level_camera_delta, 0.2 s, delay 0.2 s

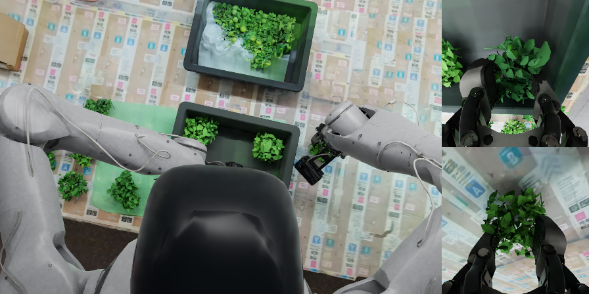R 279 1234 207, 0 100 0, -67 0 75, 42. L -73 1195 119, 1 100 1, -23 1 -97, 39. Camera 1276, 0 99 16, 100 0 0

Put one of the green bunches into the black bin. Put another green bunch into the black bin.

R499500500500500500458 L500524498499500500461
